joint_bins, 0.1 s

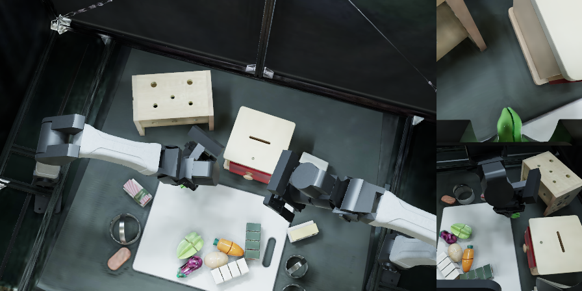R joints 0 73 76 -46 1 1, 50 -132 240, 12 72 -68, 99 -17 -1, 74. L joints -5 108 76 -43 -24 -55, 86 90 44, 44 -18 -88, -41 -91 -2, 30. Camera -269 -69 1614, 28 7 -96, 24 -97 0

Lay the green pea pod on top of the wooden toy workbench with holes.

128 128 128 128 128 128 255 128 127 128 129 128 128 98
